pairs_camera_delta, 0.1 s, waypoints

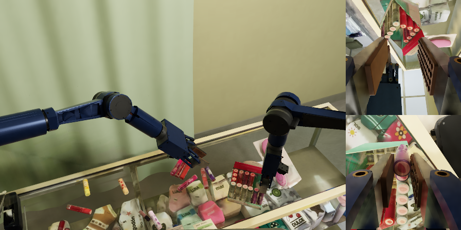R 286 225 998, 1 77 64, -33 60 -73, 16. L 89 132 950, 66 47 58, -15 -68 72, 29. Camera 936, -2 -76 -65

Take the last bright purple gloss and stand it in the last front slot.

R: position x=+0 y=+2 z=+2 rotation rx=-0.2 ry=+0.8 rz=-0.1 grip=-6 | L: position x=+0 y=+0 z=+0 rotation rx=-0.3 ry=+0.0 rz=+0.1 grip=+1
